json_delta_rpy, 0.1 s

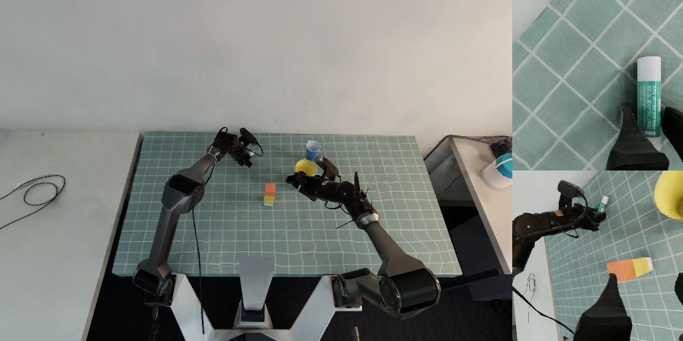R 290 -139 196, 49 52 -70, -20 -71 -67, 57. L 502 46 14, 25 -23 -94, -74 -68 -3, 32. Camera -143 -9 1022, 51 0 -86, 1 -100 0

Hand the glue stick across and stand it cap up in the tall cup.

{"right": {"position": {"x": 6.3, "y": 0.6, "z": 1.1}, "rotation": {"roll": 0.5, "pitch": -0.4, "yaw": 0.5}, "grip": 0.44}, "left": {"position": {"x": -0.8, "y": -0.9, "z": -0.2}, "rotation": {"roll": 0.0, "pitch": 0.1, "yaw": -0.2}, "grip": 0.08}}
